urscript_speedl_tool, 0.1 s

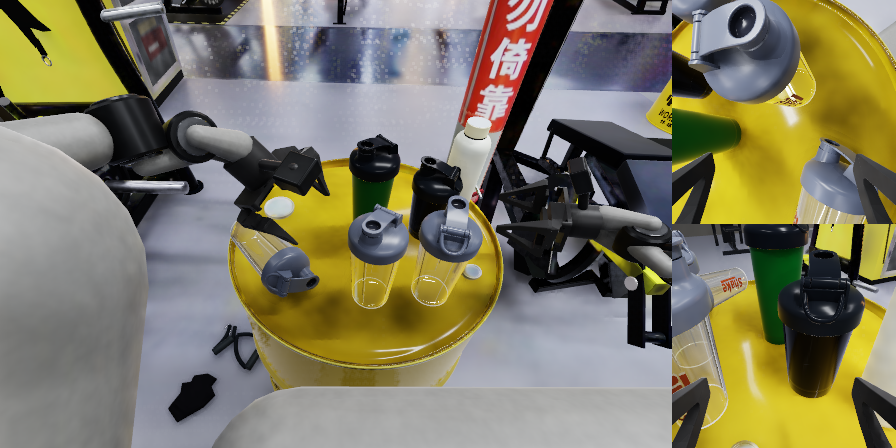R 304 407 431, -91 18 37, 38 2 93, 89. L -42 347 361, 61 79 -3, -50 35 -79, 89. Base. Camera 545, 0 71 70, 100 -1 0

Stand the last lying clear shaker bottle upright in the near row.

speedl(in_tool([0.106, 0.114, -0.016, -0.36, -0.09, 0.01]), a=5) # right
rq_move(1) # right
speedl(in_tool([-0.131, 0.024, -0.016, -0.15, -0.43, 0.18]), a=5) # left
rq_move(0) # left
set_base([0.000, 0.000, 0.00])
